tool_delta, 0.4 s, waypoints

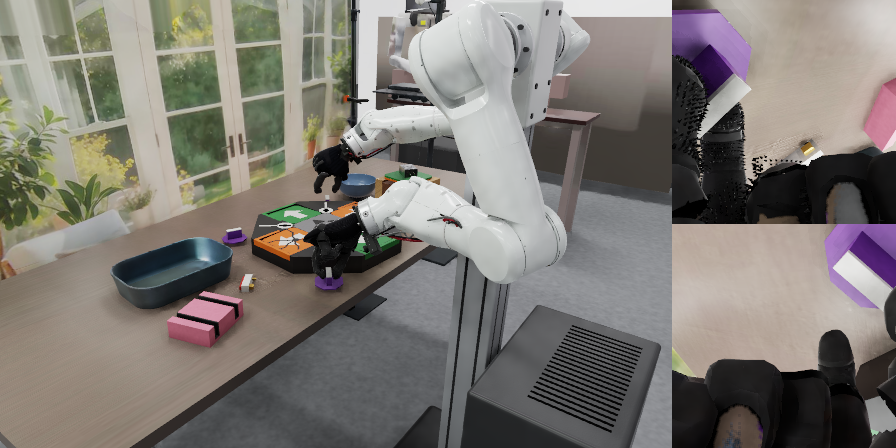R -27 488 1462, 2 100 -1, 100 -1 3, 28, tips -10 -136 194, 2 -159 189, 0 -131 118, 8 -123 102, 20 -127 101. L -17 522 980, -3 100 -1, -99 -3 -11, 10, tips -20 151 186, -8 155 177, -19 132 96, -3 134 89, 8 132 78. Camera 550, 0 38 92, 100 0 0

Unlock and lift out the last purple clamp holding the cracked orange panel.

R485491479495498500543t475523505i481469512r500500500l500500500 L499500500500500499521t490492503i494511507
